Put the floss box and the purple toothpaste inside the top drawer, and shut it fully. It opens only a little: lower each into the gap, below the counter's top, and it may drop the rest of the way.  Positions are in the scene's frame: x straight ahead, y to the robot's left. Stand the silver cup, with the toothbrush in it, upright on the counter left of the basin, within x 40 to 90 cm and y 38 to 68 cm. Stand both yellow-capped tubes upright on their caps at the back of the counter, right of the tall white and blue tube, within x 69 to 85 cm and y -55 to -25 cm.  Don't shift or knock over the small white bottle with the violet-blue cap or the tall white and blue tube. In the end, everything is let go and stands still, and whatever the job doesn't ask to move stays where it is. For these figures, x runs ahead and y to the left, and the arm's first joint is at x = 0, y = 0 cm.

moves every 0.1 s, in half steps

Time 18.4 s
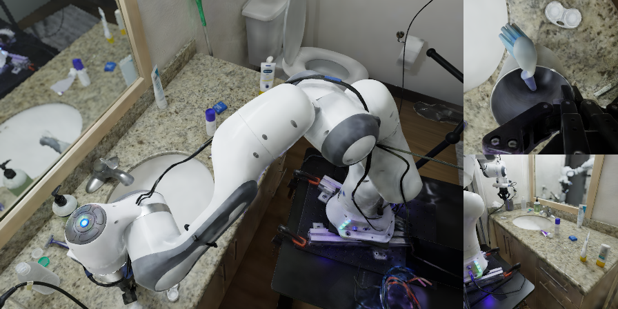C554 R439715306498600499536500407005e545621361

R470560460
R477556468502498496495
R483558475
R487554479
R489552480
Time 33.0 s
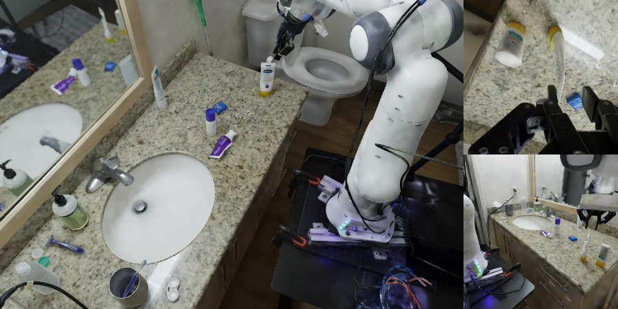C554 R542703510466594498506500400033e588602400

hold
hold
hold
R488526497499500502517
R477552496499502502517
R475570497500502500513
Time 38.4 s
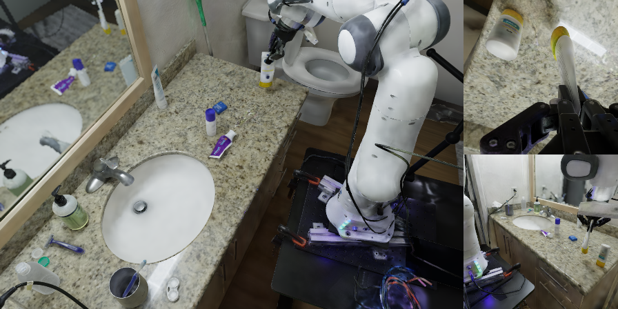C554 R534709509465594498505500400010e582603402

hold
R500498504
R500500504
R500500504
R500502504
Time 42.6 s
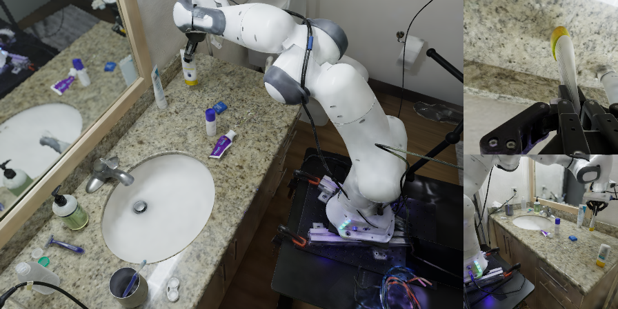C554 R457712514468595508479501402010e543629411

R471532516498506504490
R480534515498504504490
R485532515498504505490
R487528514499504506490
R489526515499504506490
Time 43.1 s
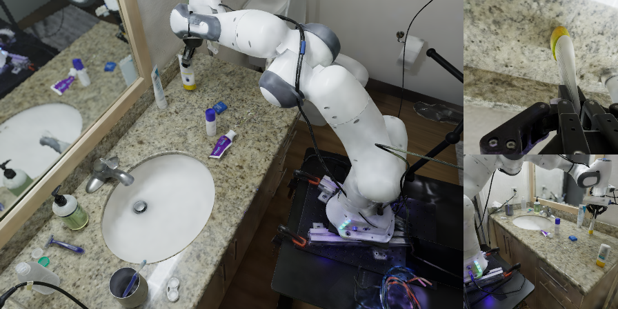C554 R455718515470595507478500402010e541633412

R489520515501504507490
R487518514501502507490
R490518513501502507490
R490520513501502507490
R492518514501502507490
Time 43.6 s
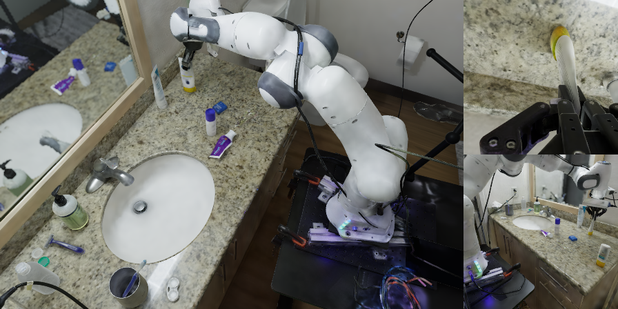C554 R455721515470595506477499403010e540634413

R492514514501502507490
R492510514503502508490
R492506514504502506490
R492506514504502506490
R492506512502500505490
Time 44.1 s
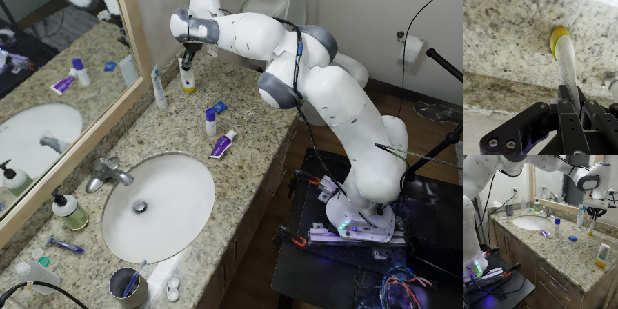C554 R454721515469595507477499403010e540635413

R493506510502500505490
R494506508
R497506507
R498506504
R499506502
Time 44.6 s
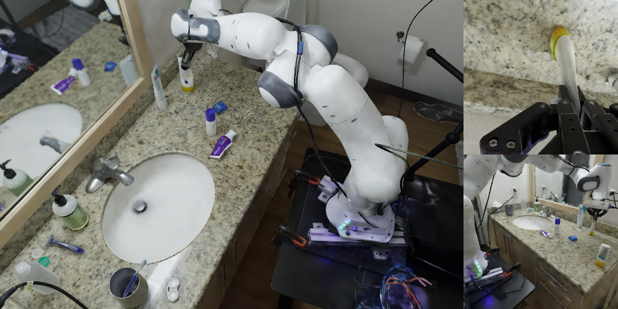C554 R454721516467594507476499403010e540635414

R500506500
R500506500
R500506500
R500506500
R500506500
R500506500500500500530
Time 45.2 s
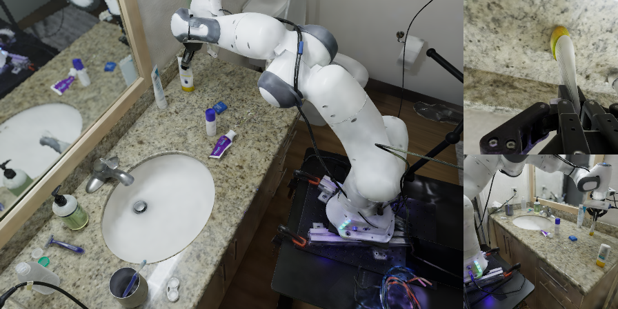C554 R453721516467594507477500403011e540635414

R502506501500502500530
R502506501500502500528
R500498500500500500520
R501488498500500500511
R499484497
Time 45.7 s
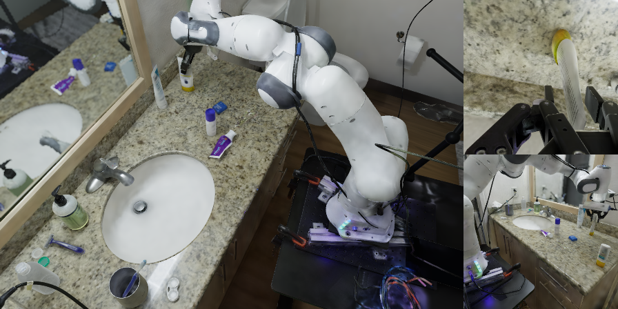C554 R453724517467594508477500403040e540636414

R501486498
R503488497
R506492496
R506494496
R507496494
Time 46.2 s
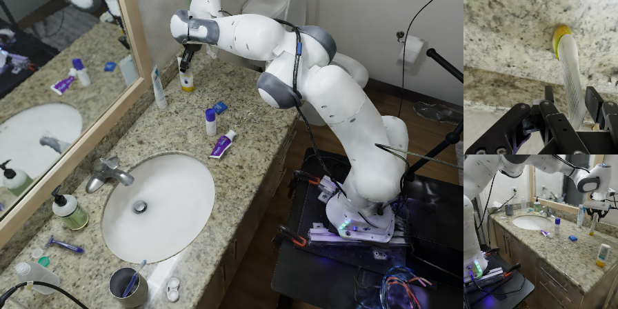C554 R453722517466594508477500403040e540636414

R507498494
R507502494
R522458490
R539414487
R550390485498504499500
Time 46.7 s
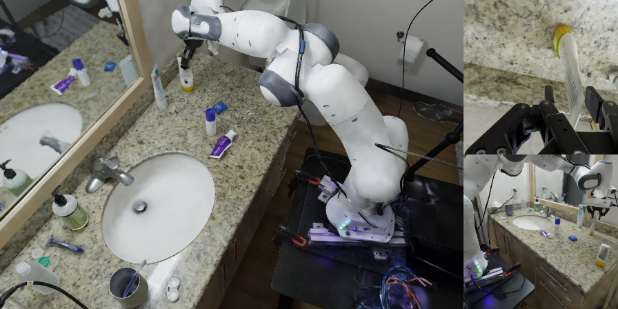C554 R455716518467594508477500403040e542633414

R557382480498508499500
R563414478498518499500
R564450479496528498500
R569488483497538497500
R575510490499548497500
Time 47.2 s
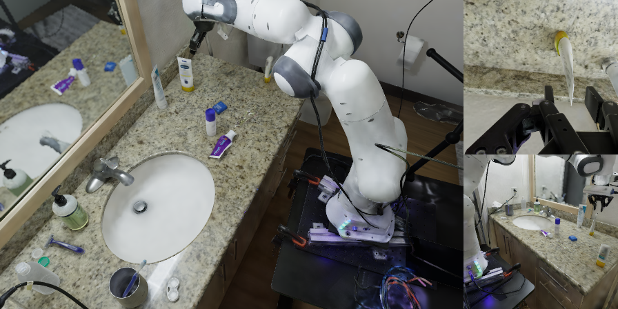C554 R467701517468594511464498407040e549622408

R576518497501554498500
R577518499503556499500
R577514499503556499500
R577512499504556500500
R577508499504556500500
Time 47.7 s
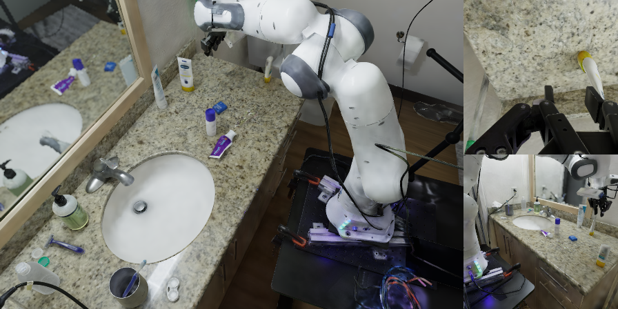C554 R482705519475595521434499425040e552617402

R575508499504556502500
R574506500504556502500
R574506502504556502500
R573504504504556502500
R572504506506556501500
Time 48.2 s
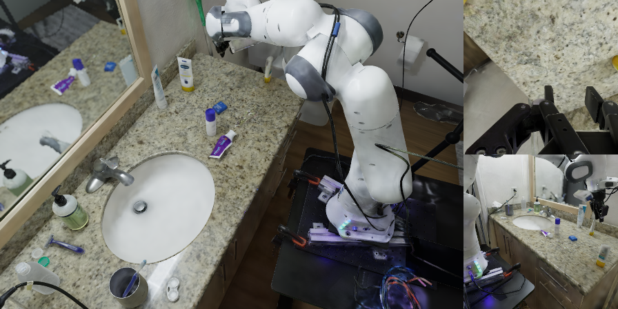C554 R497708520484595527412499453040e554614398

R569502507506556501500
R569502507506556501500
R568502509506556501500
R569502513509556500500
R569502518509556500500
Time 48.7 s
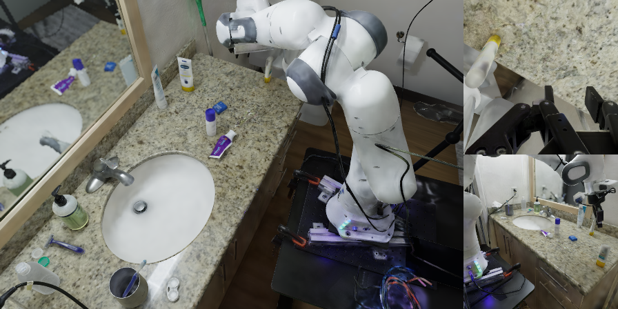C554 R512710520494595530401498487040e554613394

R567502521510556498500
R569502522511556496500
R569500522510556493500
R545496518510538493500
R540494518507536494500
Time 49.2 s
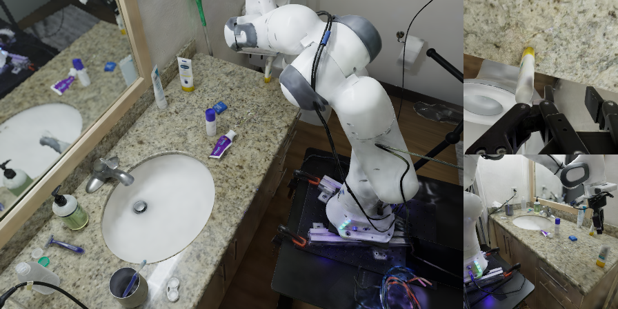C554 R525713522505595531402499518040e551615392

R535494516507534494500
R537492515506534496500
R525490513506524496500
R519490511506522496500
R515490511506520496500
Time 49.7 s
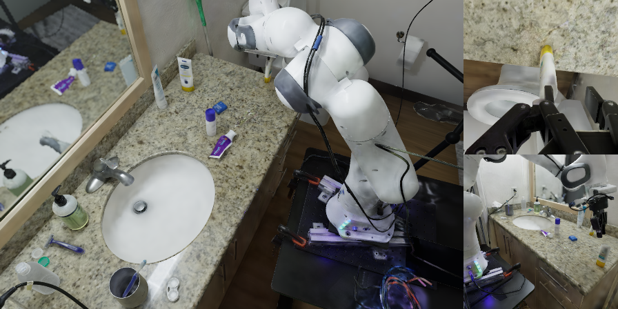C554 R533714523511595529406500535040e548617392

R513490510506518496500
R512488512506518496500
R510488511506516496500
R510488511505516498500
R510488511505516498500
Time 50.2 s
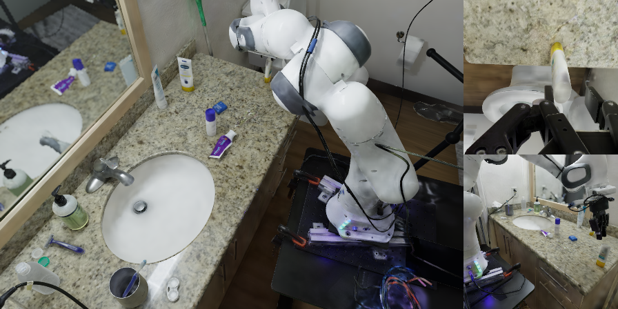C554 R537715523514595528410500544040e547618392

R504488511505512498500
R497488512505508498500
R492488512505504498500
R491486511505502498500
R491486511
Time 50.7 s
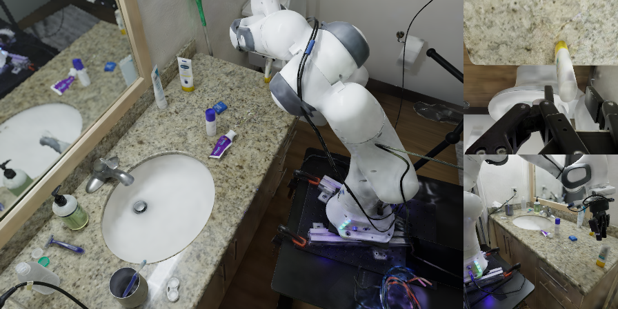C554 R538715523516595528412501547040e546619392

R491486511
R489486510
R490488508
R490492507
R495496502
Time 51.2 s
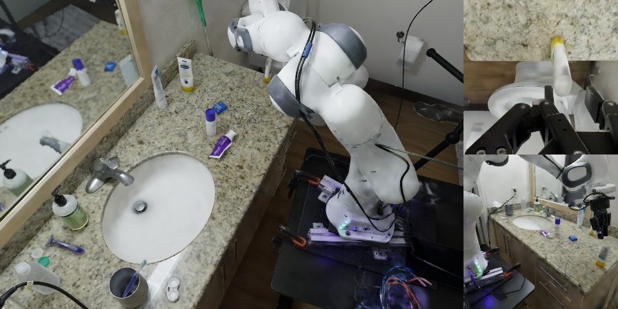C554 R537713525517594530412500547040e545620391

hold
hold
hold
hold
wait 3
R504526506499502502515
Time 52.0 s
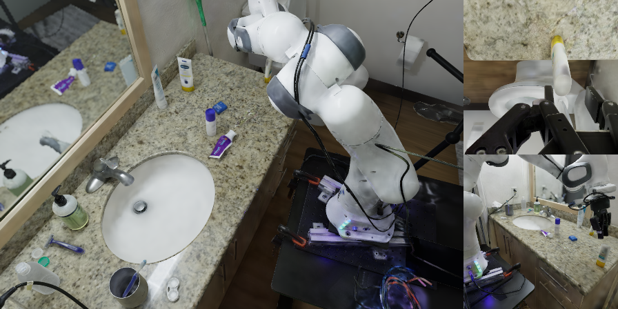C554 R537713525517594530412500548041e544620392

R509548513499504502515
R513564519500506500512
R515566524
R514558528
R509548528
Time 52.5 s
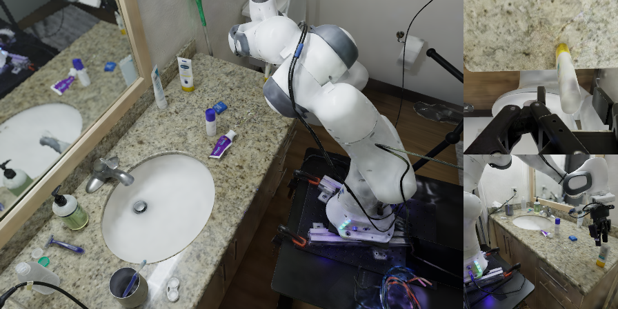C554 R539722525517595528414501551055e542623395

R506538527
R503526523
R501520522
R501518522
R501522522
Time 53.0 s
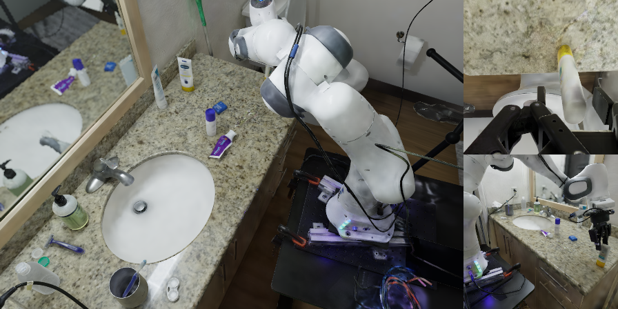C554 R539726527518594528414501552055e541625397

R503524523
R503524523
R503518523
R502512521
R500508520504494502500
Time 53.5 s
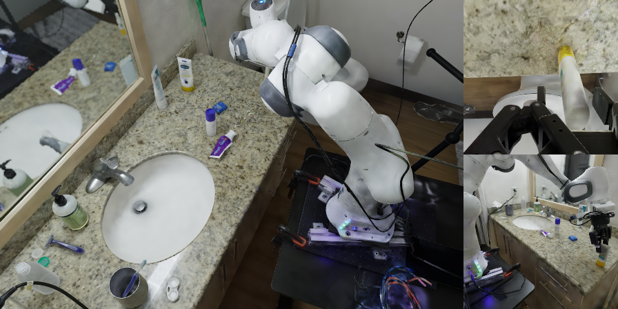C554 R540729527518594528415501552055e541626399

R499506517504494502500
R499506517504494502500
R500506515502494501500
R499506513
R500504509
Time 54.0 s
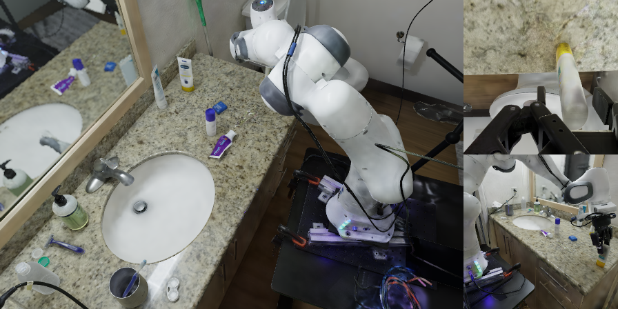C554 R540730529517594529414500550055e541626400

R498500504
hold
hold
hold
hold
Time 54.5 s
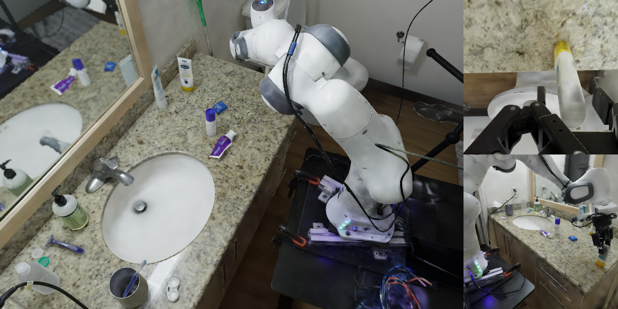C554 R540730530517594529413500550055e541626400

hold
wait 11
R503500497500502500460
R503500497500502500460
R503500497500502500460
R503500497500502500460
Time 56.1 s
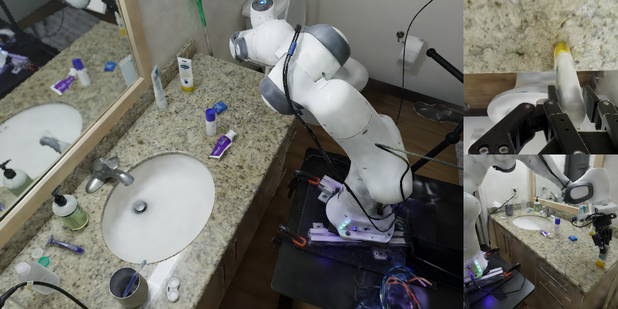C554 R540730530517594529413500550029e541626400

R503500499500502500467
R501500498500502500476
R501500498500502500476
R500500500500500500476
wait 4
R500474500
R500450500
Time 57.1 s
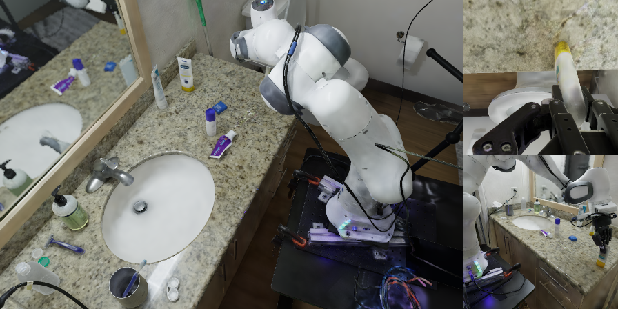C554 R540729530517594530413500550024e541626400

R500428500
R499414497
R496436498
R496458500
R497480501
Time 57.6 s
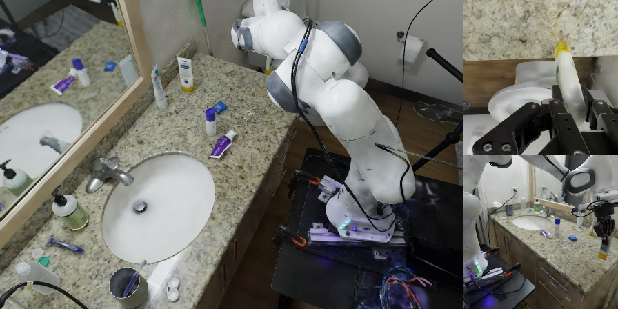C554 R540718529515594530413498550024e544621397

R498490504
R500494504
R500494504
R498494505
R496494505
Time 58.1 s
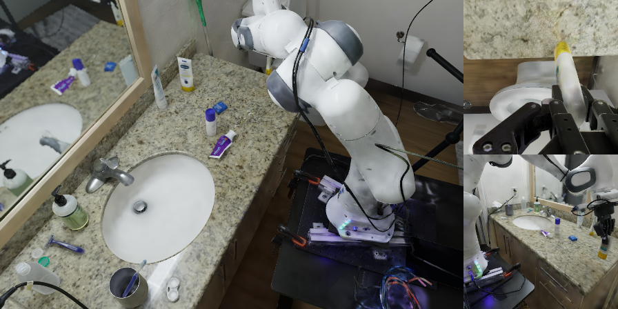C554 R540717529516594529413500550024e545621397

R498496505
R500498504
R501500503
R503502503
R503502503
R503502503
R503502503
R503502503
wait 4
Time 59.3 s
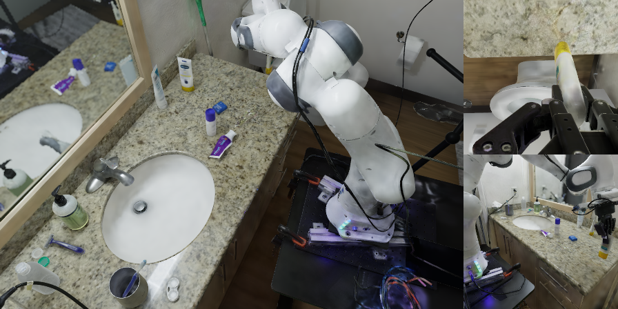C554 R540717530517594529413500550024e545621397

hold
hold
hold
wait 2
R470500508500488500490
R441500515500474500490
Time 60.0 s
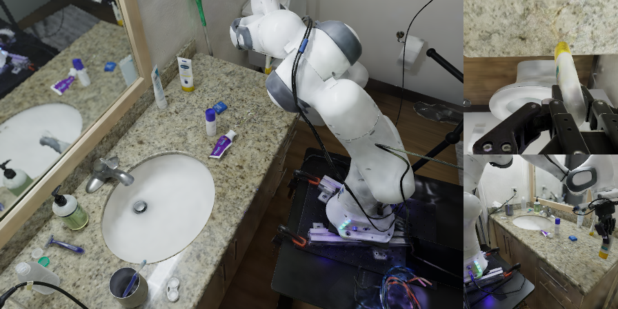C554 R538717530517594529412500548024e544622398

R436500515500472500490
R427498520502464501490
R423496525502460501490
R434496525502464501490
R429494527502462501490
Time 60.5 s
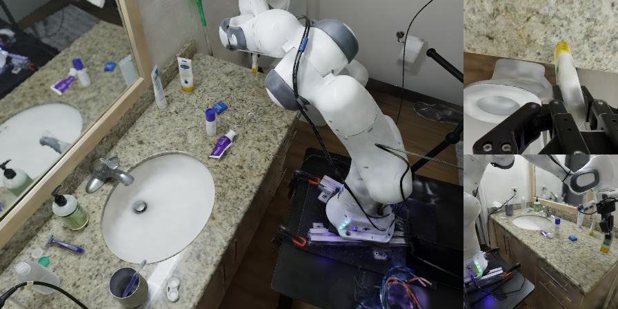C554 R524718533511594531405501530024e544623401

R423494529504458502490
R434494525504462502490
R427496526504460502490
R420496528504458502490
R430498524504464502490
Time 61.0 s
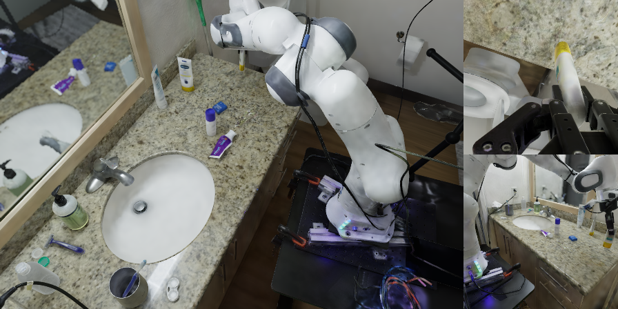C554 R510718536503595533400500507024e545625406

R424498527504462502490
R419500529503458499490
R429504527503464499490
R424506527503462499490
R418510527501458498490
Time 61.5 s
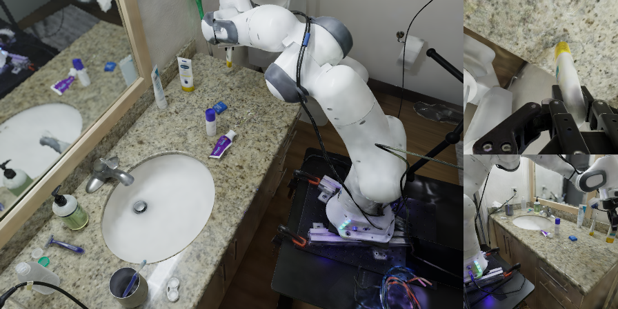C554 R497716540495594534401500485024e545628411

R428510523500464500490
R421510524500462500490
R416510526500460500490
R424510523500464500490
R417512524500462500490
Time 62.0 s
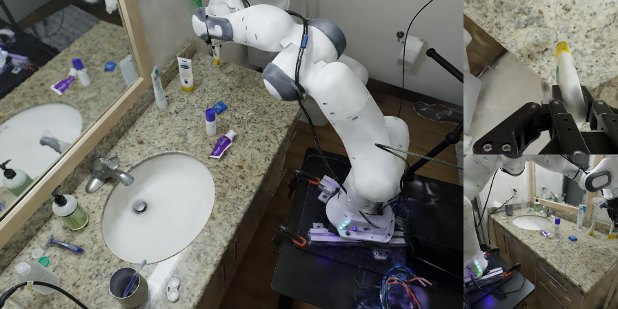C554 R483716544488594532407500464024e544634418

R409514527500458500490
R420514523499464502490
R421522524499466502490
R424530523500466500490
R442528518500474500490
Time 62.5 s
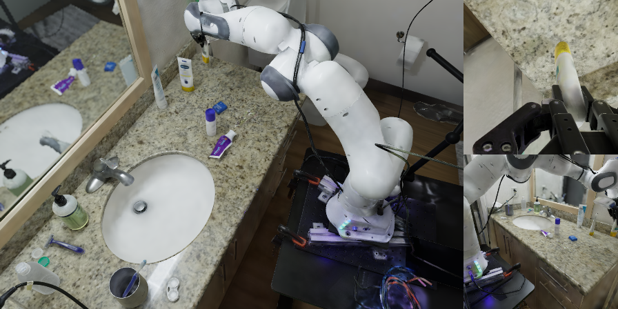C554 R471717547482594528415500447024e544642426

R450540515502478501490
R458548510502482501490
R463546503500484500490
R471546500499488502490
R476542500499490502490
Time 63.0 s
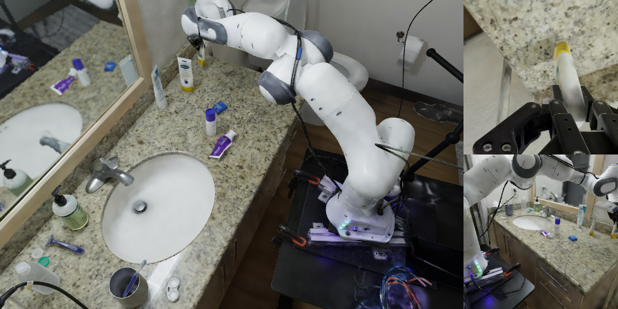C554 R467723549481594527419500441024e543650430

R481538498499492502490
R481534498501492503490
R482528496501492503490
R482528496501494503490
R483528499503494503490
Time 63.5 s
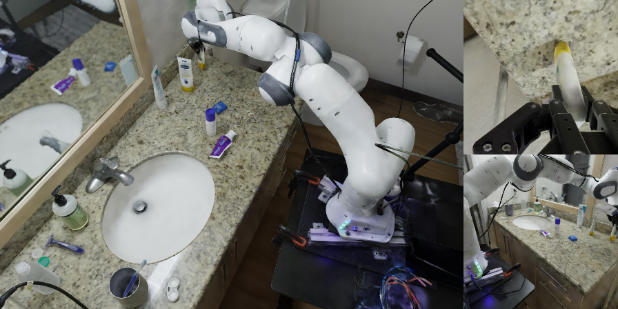C554 R467727549481595526420500440024e543652431

R483530499503494503490
R484528502503494503490
R484524502503494503490
R484518502503494503490
R484514502503494503490
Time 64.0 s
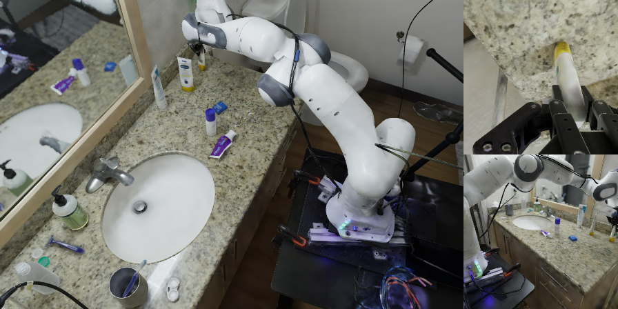C554 R467729549481595525420500440024e543653431

R482512501503494503490
R482512501503494503490
R485512500
R491510500
R496508498
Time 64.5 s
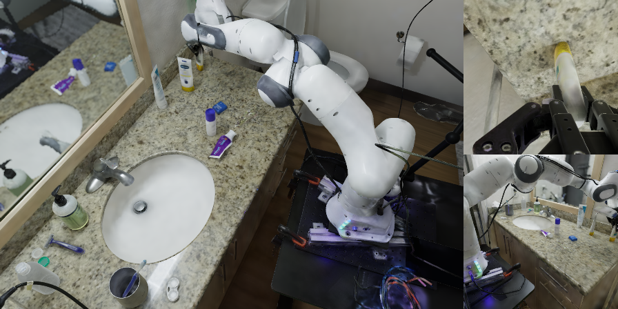C554 R465730549478594526422499438024e542654431

R499508497
R500508496
R502508496
R502508496500502500522
R502508496500502500522
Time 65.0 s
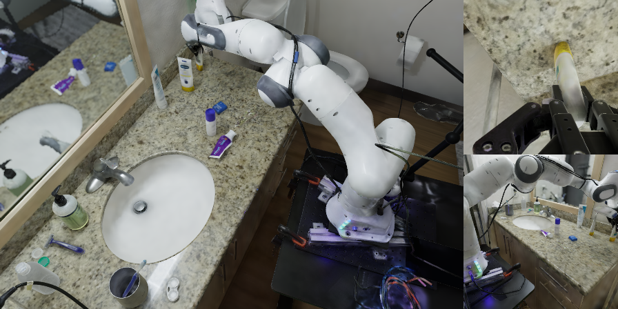C554 R464730549478594526422499438028e542654431

R502508496501502498522
R503500499501502498514
R504490500500502500506
R506484501
R506484501
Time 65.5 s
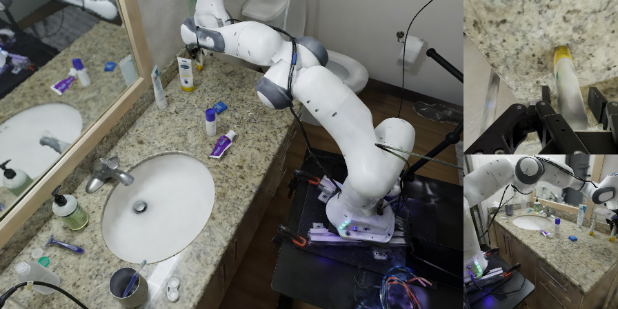C554 R464732549479594527422500438046e542655431

R505486498
R502488496
R502494495
R503500493
R503504493
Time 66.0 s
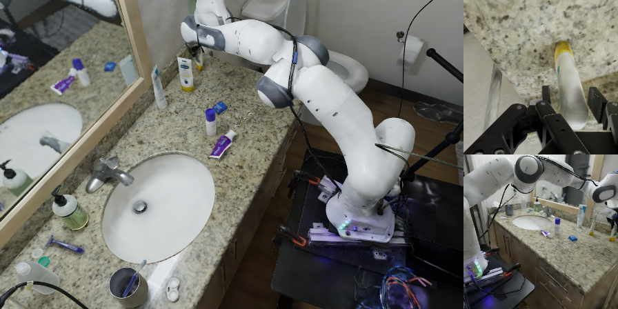C554 R464730550478594527421500438046e542653431

R513460482
R522414470
R530400463
R539404456496500500500
R552438453493502501500
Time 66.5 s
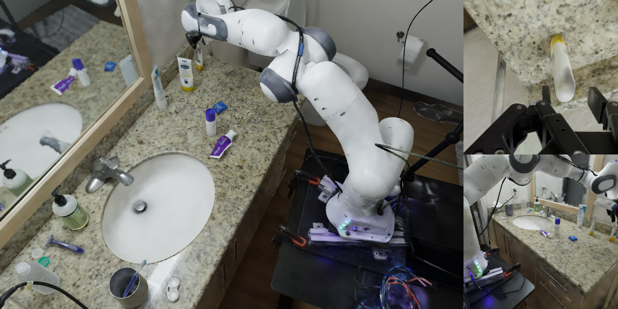C554 R467717546477593527420497440046e544643426

R561470453492504503500
R575500450490506507500
R583516447491506511500
R585520446491508516500
R585520442489508519500
